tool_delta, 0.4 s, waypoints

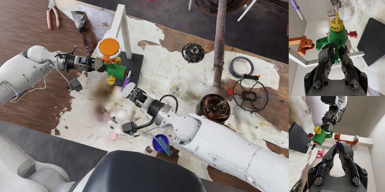R -65 548 181, -80 14 58, -16 -99 2, 6. L -177 643 316, 98 18 -7, -18 98 5, 9. Camera 833, 0 96 27, 100 0 0

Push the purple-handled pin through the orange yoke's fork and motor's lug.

R537493583484504507494 L500500500500500500491
